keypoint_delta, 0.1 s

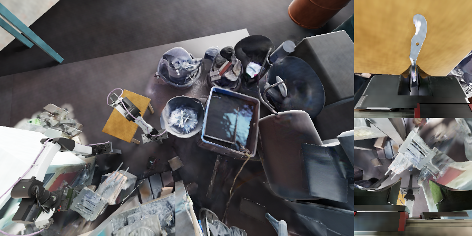R -599 889 -204, 11 88 -46, -97 0 -23, 87. L -421 1246 421, -18 98 9, 20 -5 98, 11. Camera 1477, 1 96 27, 100 -1 0

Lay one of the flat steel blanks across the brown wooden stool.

R500500500 L498505508494497500496498522
